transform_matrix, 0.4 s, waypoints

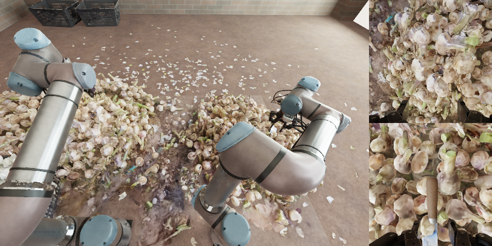R 479 -595 237, -1 0 -100, 57 82 0, 45. L 524 405 448, 30 4 -95, 11 99 7, 74. Camera -67 -54 964, 63 -2 -78, -2 -100 1
right matrix: -0.819 0.574 -0.008 0.479 0.574 0.819 0.004 -0.595 0.008 -0.001 -1.000 0.237; gripper: 0.045
left matrix: -0.950 0.105 0.295 0.524 0.122 0.992 0.039 0.405 -0.289 0.073 -0.955 0.448; gripper: 0.074

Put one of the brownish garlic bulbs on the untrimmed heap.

right matrix: -0.819 0.574 -0.008 0.479 0.574 0.819 0.004 -0.595 0.009 -0.001 -1.000 0.237; gripper: 0.044
left matrix: -0.978 -0.020 0.206 0.544 -0.022 1.000 -0.005 0.298 -0.206 -0.010 -0.979 0.328; gripper: 0.073
